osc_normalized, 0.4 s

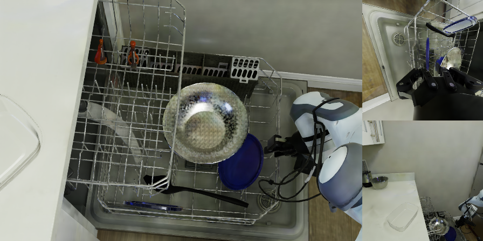R 534 -118 -486, 3 50 -87, 10 86 50, 37. Camera 146 202 852, 34 -4 -94, -1 -100 4

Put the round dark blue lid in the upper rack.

[0.001, -0.002, -0.004, 0.001, -0.002, 0.003, 0.16]
